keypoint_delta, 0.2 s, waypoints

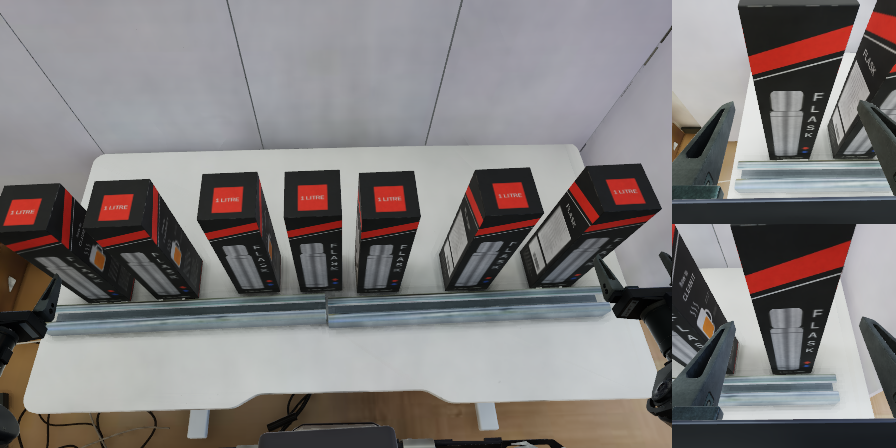R 434 625 281, -4 27 96, 100 0 4, 96. L -476 628 252, -5 25 97, 100 0 5, 97. Camera 891, -1 87 49, 100 1 0

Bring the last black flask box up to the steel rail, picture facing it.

done
